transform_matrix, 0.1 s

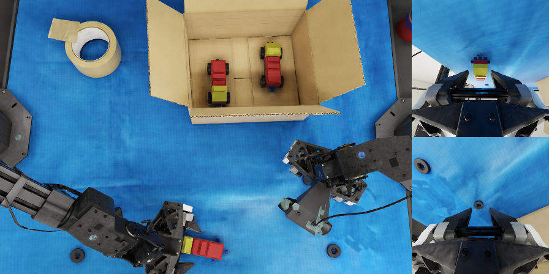R -75 -223 35, 0 0 -100, 55 84 0, 44. L -219 22 27, -11 -51 -85, 98 -19 -1, 55. Camera -162 14 789, 21 -2 -98, 2 -100 2
right matrix: -0.836 0.549 -0.003 -0.075 0.549 0.836 0.002 -0.223 0.004 0.000 -1.000 0.035; gripper: 0.044
left matrix: 0.158 0.982 -0.105 -0.219 0.840 -0.190 -0.508 0.022 -0.519 -0.008 -0.855 0.027; gripper: 0.055

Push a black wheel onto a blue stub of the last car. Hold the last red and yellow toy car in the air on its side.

right matrix: -0.841 0.541 0.004 -0.078 0.541 0.841 -0.016 -0.225 -0.012 -0.012 -1.000 0.016
left matrix: 0.158 0.982 -0.106 -0.220 0.840 -0.190 -0.508 0.022 -0.519 -0.009 -0.855 0.027; gripper: 0.056
